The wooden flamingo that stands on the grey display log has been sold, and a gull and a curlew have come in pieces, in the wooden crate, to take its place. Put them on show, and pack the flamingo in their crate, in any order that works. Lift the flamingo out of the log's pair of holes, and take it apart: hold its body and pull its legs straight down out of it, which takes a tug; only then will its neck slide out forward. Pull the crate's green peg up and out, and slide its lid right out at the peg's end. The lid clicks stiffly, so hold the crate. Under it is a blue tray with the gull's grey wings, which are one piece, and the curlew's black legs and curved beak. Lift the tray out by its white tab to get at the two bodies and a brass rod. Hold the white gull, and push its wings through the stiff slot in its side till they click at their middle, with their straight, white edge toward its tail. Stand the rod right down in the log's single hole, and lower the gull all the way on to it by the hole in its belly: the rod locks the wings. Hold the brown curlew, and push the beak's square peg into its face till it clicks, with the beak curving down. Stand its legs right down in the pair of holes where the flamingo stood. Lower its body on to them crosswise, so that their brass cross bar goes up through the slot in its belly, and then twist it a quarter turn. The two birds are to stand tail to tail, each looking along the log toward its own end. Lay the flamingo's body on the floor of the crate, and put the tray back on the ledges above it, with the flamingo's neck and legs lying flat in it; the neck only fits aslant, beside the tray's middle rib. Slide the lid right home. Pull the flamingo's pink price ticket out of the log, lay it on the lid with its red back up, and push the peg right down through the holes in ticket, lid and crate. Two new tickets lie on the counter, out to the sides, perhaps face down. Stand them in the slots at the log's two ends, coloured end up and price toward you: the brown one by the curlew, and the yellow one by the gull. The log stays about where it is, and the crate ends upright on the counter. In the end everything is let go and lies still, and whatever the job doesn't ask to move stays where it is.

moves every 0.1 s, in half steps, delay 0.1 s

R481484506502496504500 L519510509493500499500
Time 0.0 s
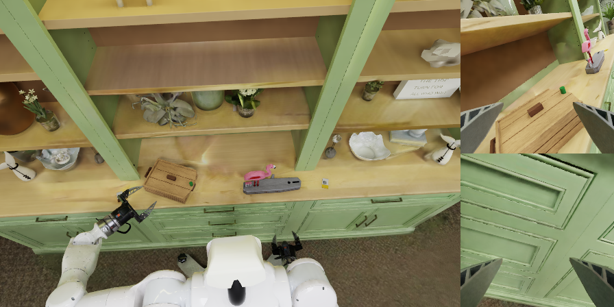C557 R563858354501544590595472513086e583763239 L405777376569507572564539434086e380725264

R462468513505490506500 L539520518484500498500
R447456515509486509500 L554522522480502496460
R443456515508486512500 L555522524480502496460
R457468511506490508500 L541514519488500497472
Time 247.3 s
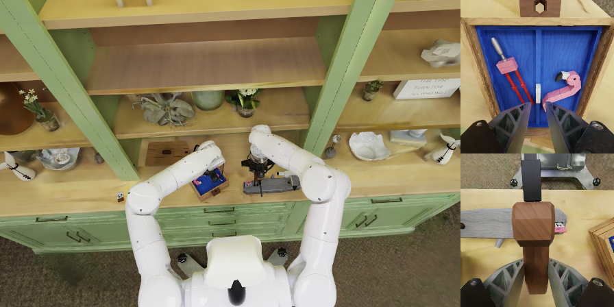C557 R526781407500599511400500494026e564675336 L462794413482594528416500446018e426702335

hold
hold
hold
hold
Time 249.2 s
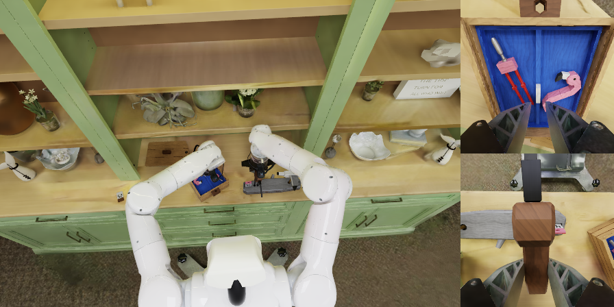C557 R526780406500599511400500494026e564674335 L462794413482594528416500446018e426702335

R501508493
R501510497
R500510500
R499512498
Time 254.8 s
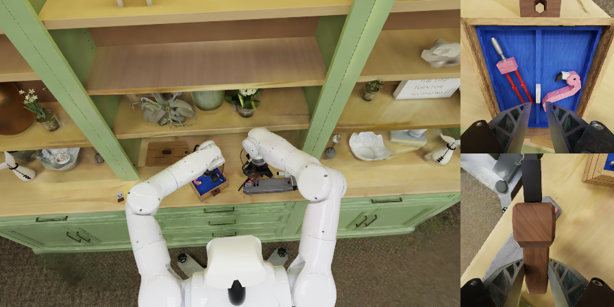C557 R530784404509599508437499577026e562677338 L462794413482594528416500446018e426702335

R500506491497522499490e505514506
R501506493498524501490
R501506493500524500490
R501506493500524500490
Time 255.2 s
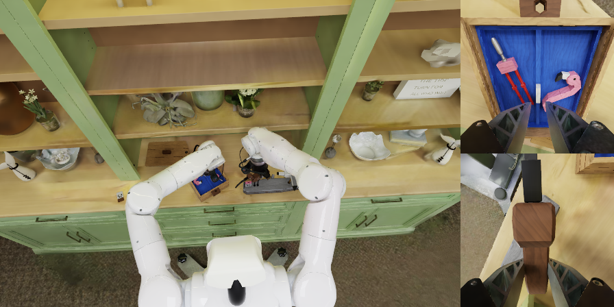C557 R530784403510599506451500587026e562678338 L462794413482594528416500446018e426702335

R501506493498524501490
R501506493498524501490
R501506493500522500490
R501506493500522500490
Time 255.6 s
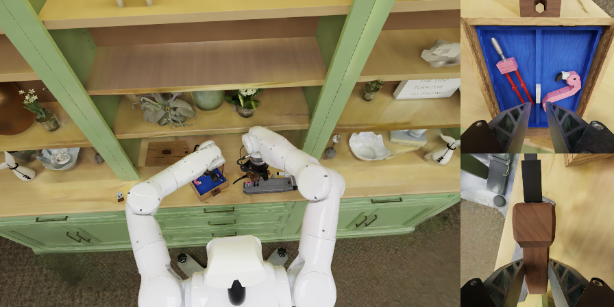C557 R531784402510599504467499594026e562679339 L462794413482594528416500446018e426702335

R501506493498524501490
R499506494498524501490
R499506494499524498490
R499506494499520498490
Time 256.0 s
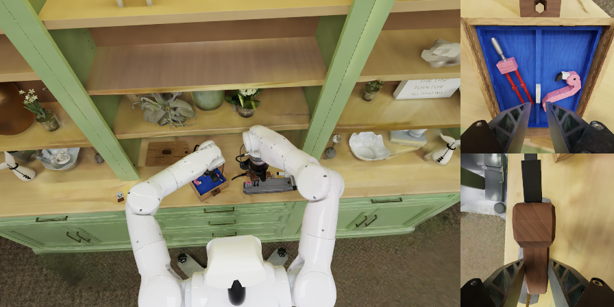C557 R531784402511599502484499599026e562679339 L462794413482594528416500446018e426702335

R499506494500516500490
R499506494498512501490
R499506494498508501490
R500506496
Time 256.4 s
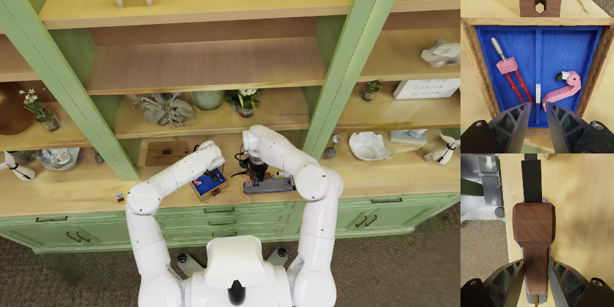C557 R531784401511599501495499600026e561680339 L462794413482594528416500446018e426702335

R500506496
R500506496
R500506496
R500506496
R500506496
R500506496
R500506496
R500506496500500500514 L494498501502494495500
R500506496500500500509 L486496504504486489500
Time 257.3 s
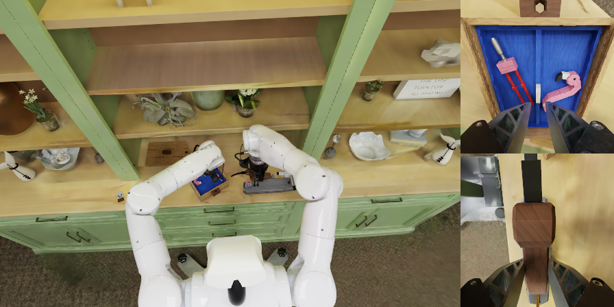C557 R531784401511599501496499600026e561680339 L462794413483594528416501445018e425702335

R500506496498500501507 L478494505507478486500
L476492506508476483500
R498486501 L474494505509472481500
R497472499 L470492507510468478500
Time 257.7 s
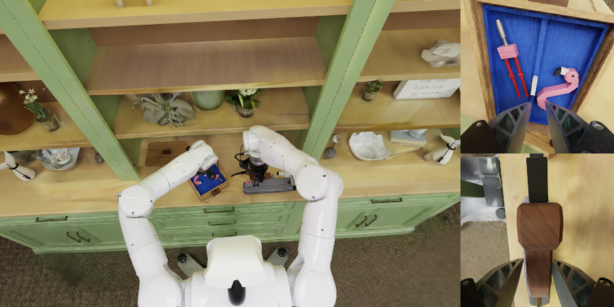C557 R531785400511599500496500600034e561680339 L457793415488594530426512433018e420702332

R495458502503502501500 L470492507510468478540
R492456501506504504500 L470492507510470478540
R489458496509508509500 L472494506508470479526
R490462493510510513500 L469492505508468479507
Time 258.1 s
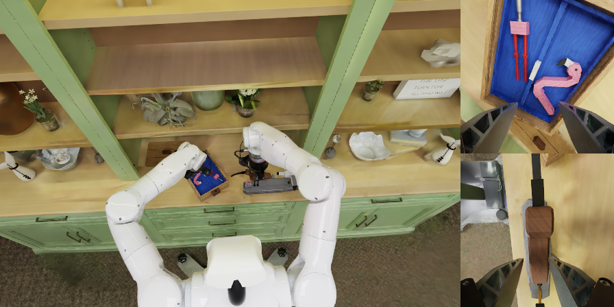C557 R530777400508600503499497600034e565676336 L451791416495593535449528419057e410704327

R490472492513514518500 L470492507510468478500
R487484491515516524500 L468492508510468478500
R489494485518518525500 L468492508511468480500
R488498483519518527500 L470492507511468480500
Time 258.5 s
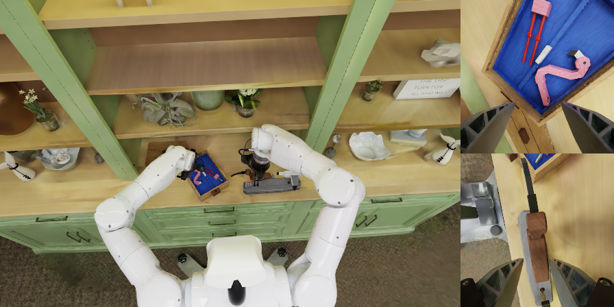C557 R528773399496599512510488599034e576675332 L445789418500591541471539413057e404706323

R485500481517518528500 L471492504510470478500
R487500482517520528500 L468492506510468478500
R486502480519518527500 L467492509510468478500
R486502480519518527500e565530455 L470492507510470478500
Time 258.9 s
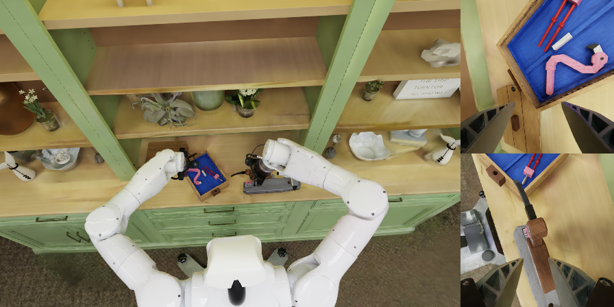C557 R526773397480594527528479594034e593681324 L439787420503588548498548412057e398710317

R486504480517518528500e556526453 L469492505510468478500
R493504484518520525500 L469492505510468478500
R494504481518520525500 L468494508511468480500
R487504477517518528500 L468494508509468481500
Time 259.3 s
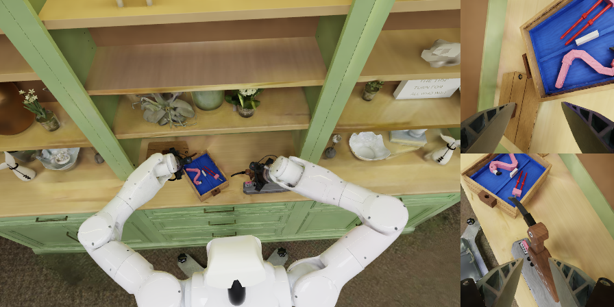C557 R524773395468584544546473585034e606688315 L432786421505583555526553419057e393714311

R486504480517518528500 L469494505508468479500
R488506479516520526500 L469490505510468478500
R489508476516520526500 L468492506511468480500
R489510476516518526500 L468492508511470480500
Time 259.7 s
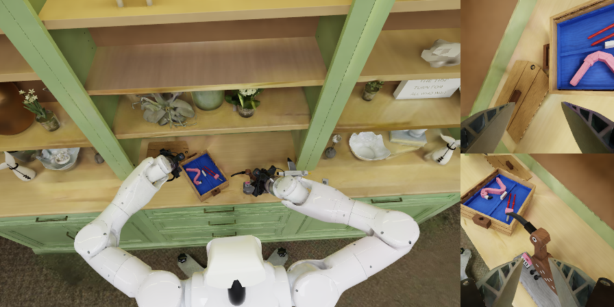C557 R521773393461570560562472573034e613697307 L426784423503578562551552432057e390719307

R492516477514516527500 L469494505510470478500
R494522476515514528500 L468494506510468478500
R498532472513510529500 L468494506508468479500
R501542469510506531500 L470494507508468479500
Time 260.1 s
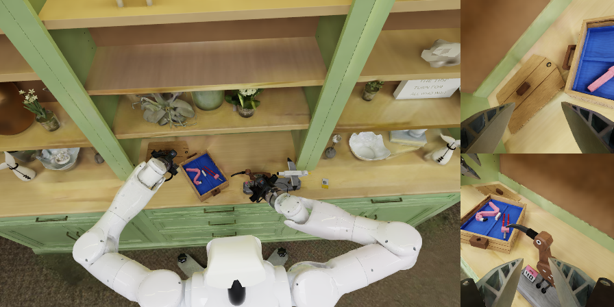C557 R519773390455552573575477562034e617705301 L419782425500573568573547450057e388724302

R507552471510502531500 L471502513510470478500
R509558472510500533500 L474514516509470476500
R514566472508498532500 L475530527506470475500e507518506
R514568472508496527500 L481540535506474473500e513516514
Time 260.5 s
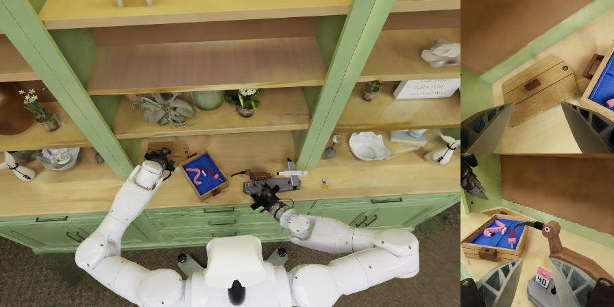C557 R519780386445531578579490560034e618711298 L413783428496569572589536471057e389730301

R512556477507496521500 L481550539506476475500
R509548481503498516500e488530527 L481558541506476473500
R506530489502498510500e493524514 L491544528503484481500
R504518494502500505500 L492538526502486484500
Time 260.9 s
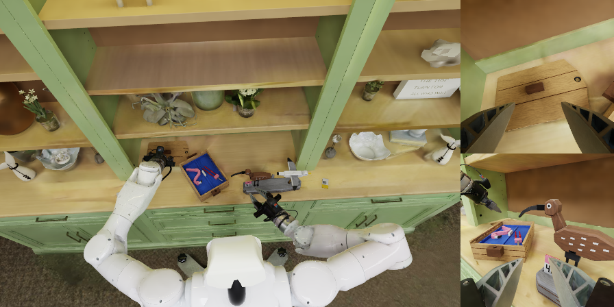C557 R521789382439518577579499562034e616715304 L409792436496567574597520487057e393734304

R500508496502500505500 L493534529503486483500
R500508496 L490538526502486484500
R502506499501500502500 L495526518502492490500
L498520516502494490500
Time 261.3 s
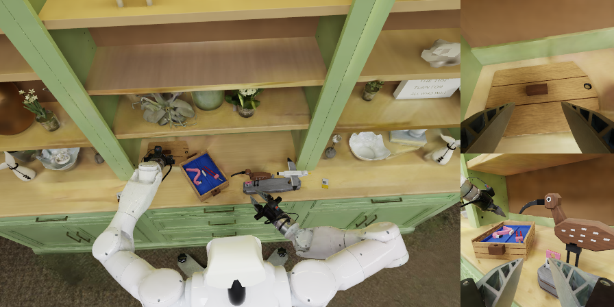C557 R521791381439515577578501562034e615717305 L407799441496566575599510497057e397738308

L499518513502492490500
L499516513501492493500
L500514511501496493500
L498512510501496493500
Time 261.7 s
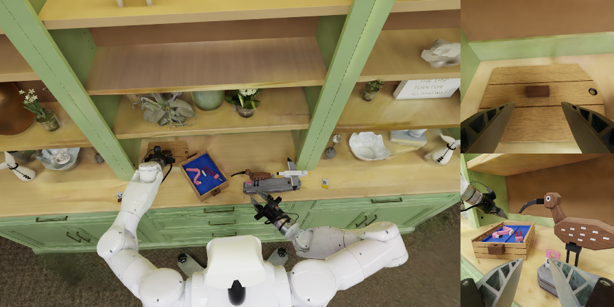C557 R521791381439515577578502562034e615718305 L407802444496565576600504501057e399740310

Re504506489 L496508506
Re504506489 L501508508501498497500
L502508510500496496500
L501510508500496496500
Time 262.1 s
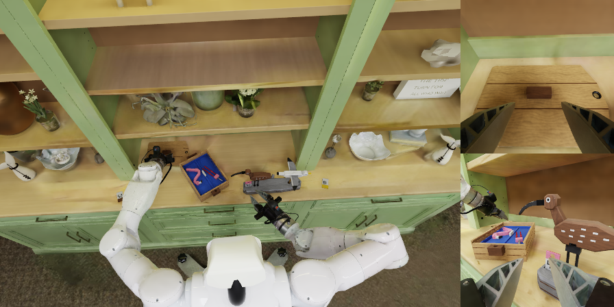C557 R521791381439514578578502562034e615718305 L406804445496565576600501504057e400741311

L501504506
hold
hold
L505500502
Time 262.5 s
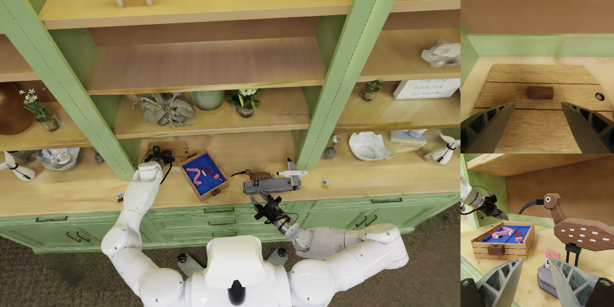C557 R521791381439514578578501562034e615718305 L405805446496565576600500505057e401741312

L503500503
L503500501
hold
hold
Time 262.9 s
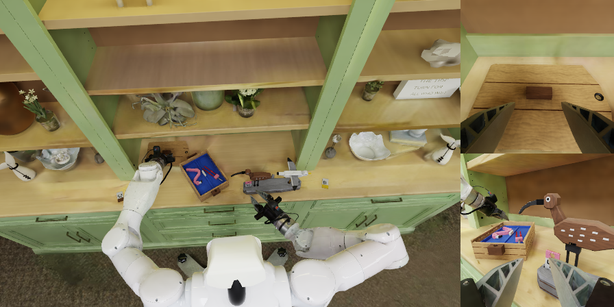C557 R521791381439514578578501562034e615718304 L406805446496565576600500505057e402741312

hold
L500506509
L498512516502502499500
L501522526
L500528529500504500500
L503530531
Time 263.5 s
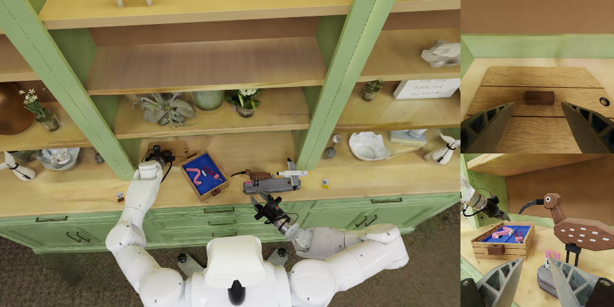C557 R521791381439514578578501562034e615718304 L406808450498564577600499504057e405741315

L499530531
L501524526
L501520522
L500512515
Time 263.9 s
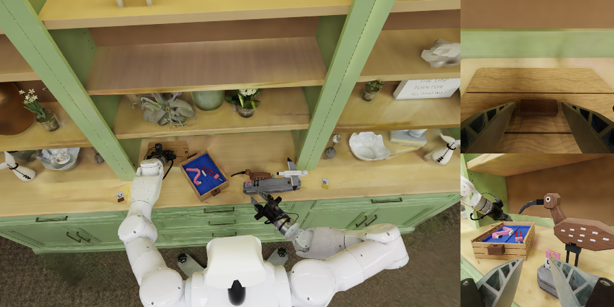C557 R521791381439514578578501562034e615718304 L405813455499564577600499503057e414741323

L501508508
L502502504500500500460
L500502500500500500460
L500500500500500500460
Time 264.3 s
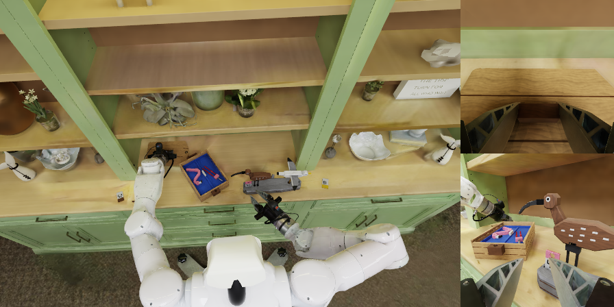C557 R521791381439514578578501562034e615718304 L406814457498564577600499503044e418740326

L500500500500500500460
L500500500500500500460
L500500500500500500460
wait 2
L500492500
L500484500
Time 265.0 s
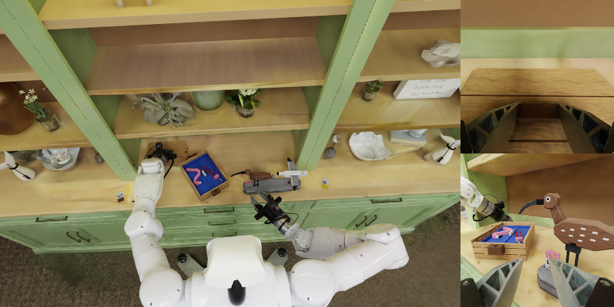C557 R521791381439514578578501562034e615718304 L406814457498564577600499503044e418740326

L499474498
L497466499
L498468501
L497474503
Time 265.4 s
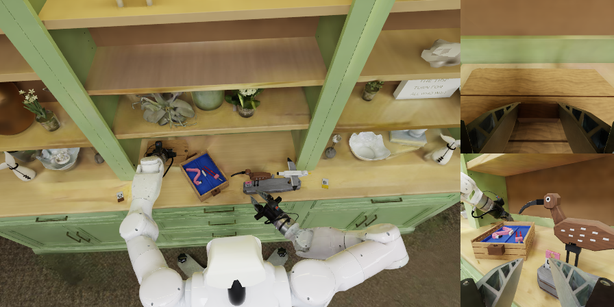C557 R521791381439514578578501562034e615718304 L406810457498564577600499503044e414739324

L499484503
L498492501
L498496501
hold
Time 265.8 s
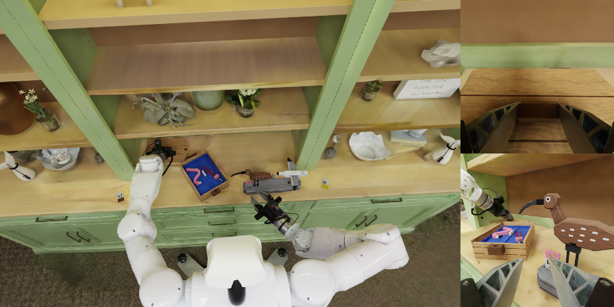C557 R521791381439514578578501562034e615718304 L406807457499564577600499503044e413739323

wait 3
R488482492 L495472498502498495490
R477466482 L489448494506498489490
R471454480 L484428490511496486490
R473454484 L485428482509496485490
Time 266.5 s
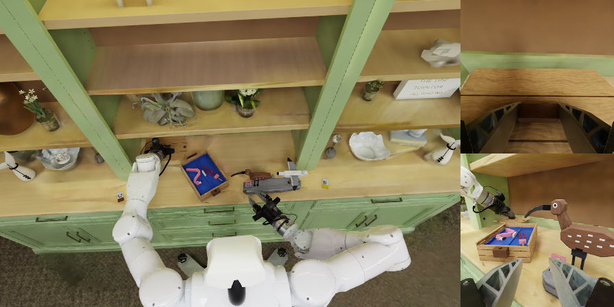C557 R518787379438515577578501562034e616717303 L405800456501562579600494504044e409738320

R476456485 L505432472508502488490
R476458485 L515436465508506490490
R485474491 L512466473504506494490
R489482496 L521484469502510499490
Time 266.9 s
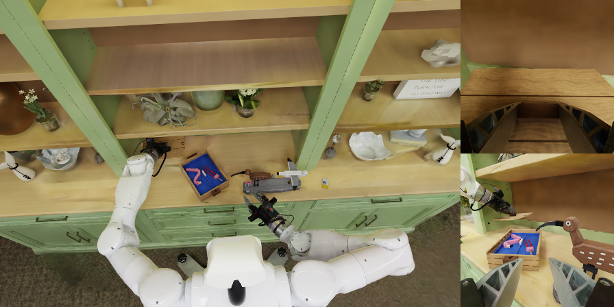C557 R513780376438515577578501562034e618716300 L406787451507557582599485502044e399737311

R494488496 L541488455501514502490
R494488496 L542490457501514502490
R497492499 L540496458501514502490
R501496502 L547502453500516504490
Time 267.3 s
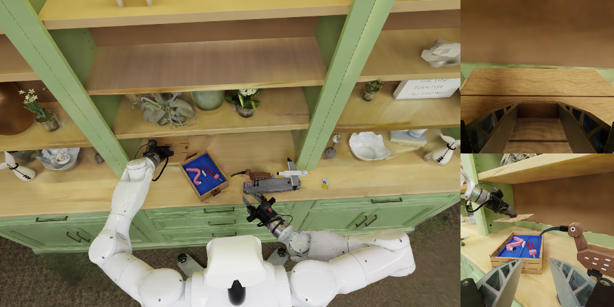C557 R512778374438515577578502562034e618716299 L414785444514557581599486493044e394737305

L553504448500518504490
L533502466500510504490
L533506466500510504490
L546504455498516505490
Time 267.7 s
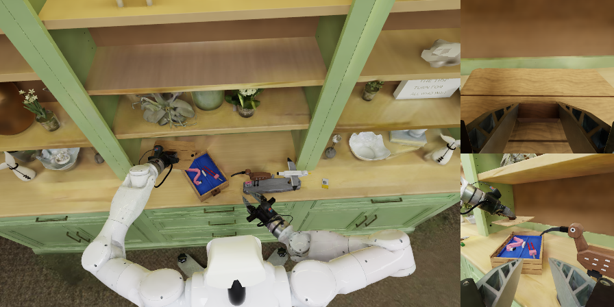C557 R512777375438515577578502562034e618715299 L422785436520557580598488484044e390736299

L557506446498520505490
L535504465499512503490
L535506465499510503490
L544506456498514505490
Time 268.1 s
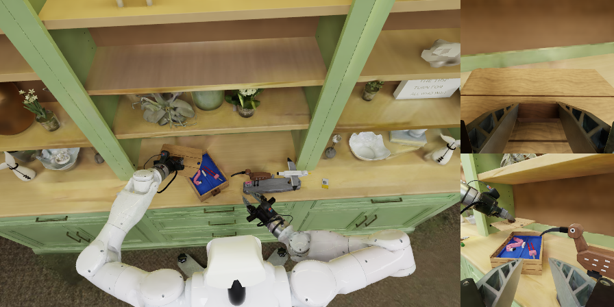C557 R512777375438514577578501562034e618715299 L431785427527558577596491474044e388734295

L557506446498518505490
L535506465500512504490
L535506465500512504490
L544506456500516504490
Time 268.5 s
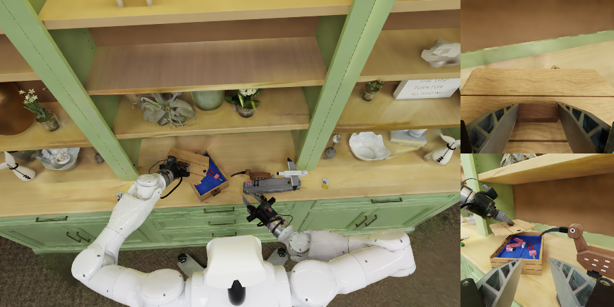C557 R512777375438514577578501562034e618715299 L439786420531560574594494465044e386733292

L557506446498518505490
L535506465497510503490
L535504465499512503490
L543506454500516504490
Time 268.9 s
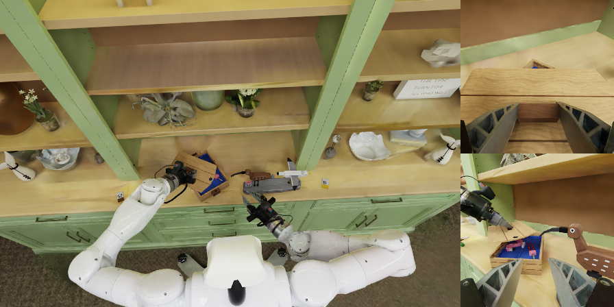C557 R512777375438514577578501562034e618715299 L448786412537561570590496456044e385732289

L556508444498518505490
L536506464497512503490
L535504465500512504490
L544504456500514504490
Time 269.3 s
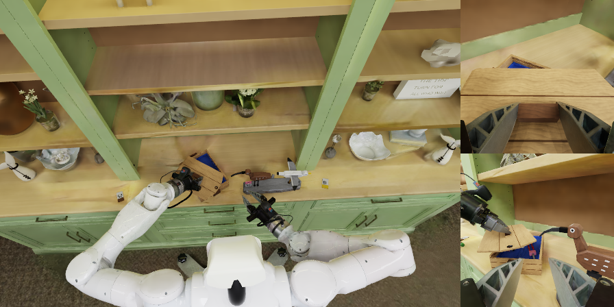C557 R512777375438515577578501562034e618715299 L456787404542562566585498447044e384731288

L559506445498518505490
L535506465498512505490
L535504465499512503490
L544504456500516504490
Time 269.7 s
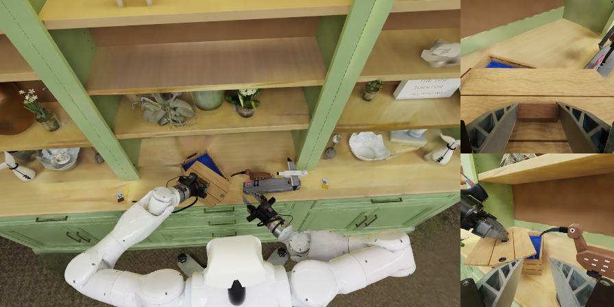C557 R512777375438515577578501562034e618715299 L465787396546564561580501440044e384730287

L558506443498518505490e502510499
L536504464499512503490e502510499
L540502467500512500490
L545506458499514503490
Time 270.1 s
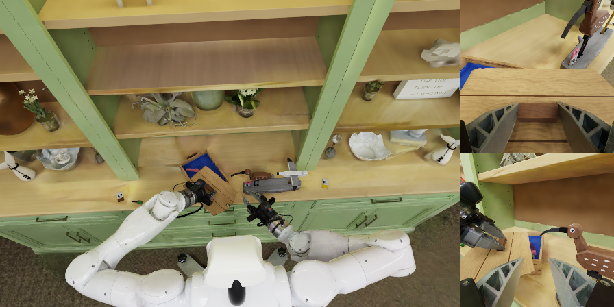C557 R512777375438515577578501562034e618715299 L473788388550566556573503432044e384731287

L559510445497520503490
L557518446498520501490
L550520451499518498490
L542522457497514497490
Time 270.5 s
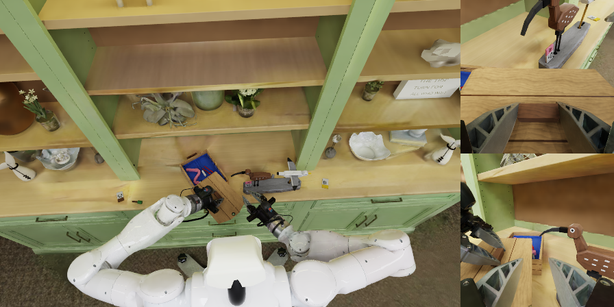C557 R512777375438514577578501562034e618715299 L483790379555567550565503424044e384732288

L529514472497510497490
L522514477498508496490
L520516480500506496490
L519518478498506496490
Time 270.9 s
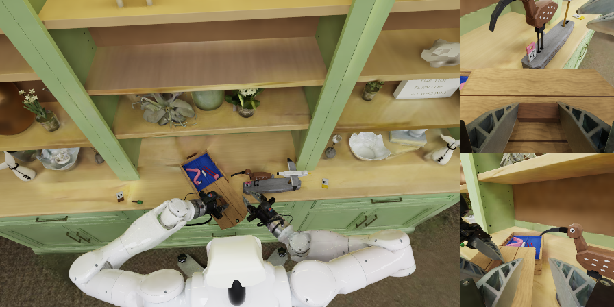C557 R512777375438514577578501562034e618715299 L488793373560566545559502420044e385734288

L516514482499506498490
L513510485499506498490
L510508489
L507510490
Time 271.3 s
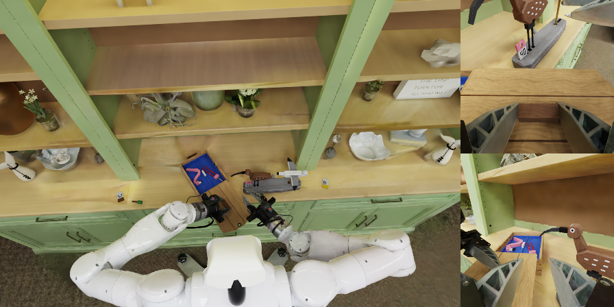C557 R512777375438514577578501562034e618715299 L490795370562565543557500417044e385734287

L507512490498502496490
L508512490498504496490
L507514490
L506508493
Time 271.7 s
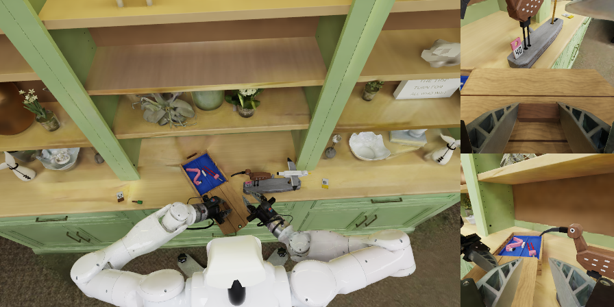C557 R512777375438514577578501562034e618715299 L491797369564565542555499417044e385735287

L505504496
hold
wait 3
L501504502499502498490
L498506505
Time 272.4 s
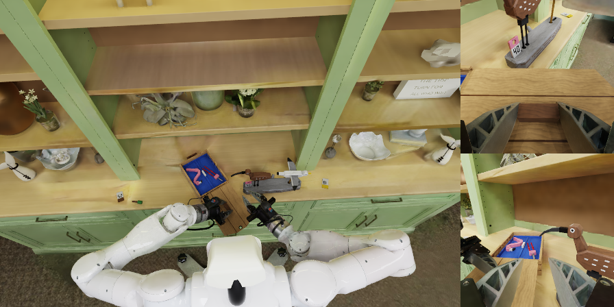C557 R512777375438514577578501562034e618715299 L492798369564565541555499416044e385735287

L497508508
L498506510501502497490
L500504509
L495506509
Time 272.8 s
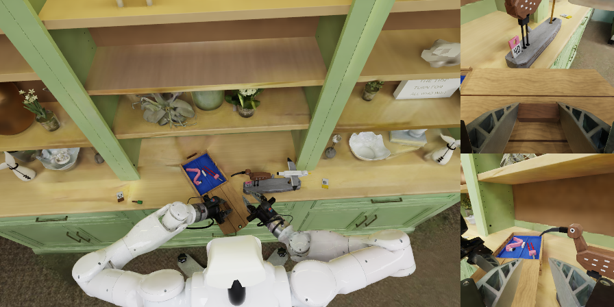C557 R512777375438514577578501562034e618715299 L492799370566564541554498416044e386736288

L500504504
L499506503
L497504503
L494504505
